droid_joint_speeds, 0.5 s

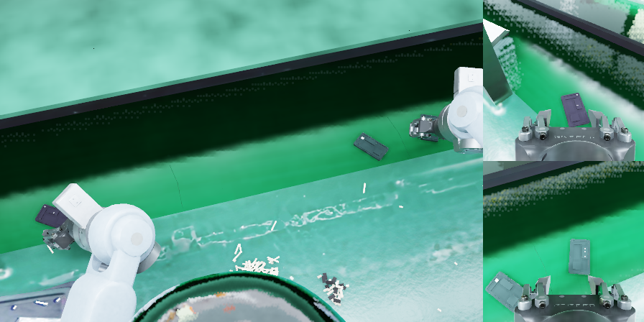R joints -13 26 -28 75 105 -41 33, 585 -512 35, 45 -12 -89, -30 -95 -2, 57. L joints 46 -81 -6 -99 -60 24 -87, 537 258 42, 52 50 -69, 70 -72 1, 58. Camera 14 3 1021, 51 -10 -85, -20 -98 0

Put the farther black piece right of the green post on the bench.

[0.27, 0.13, -0.30, -0.29, 0.08, 0.00, -0.03, 0.46, -0.12, -0.15, -0.04, 0.26, 0.09, -0.09, 0.00, 0.45]
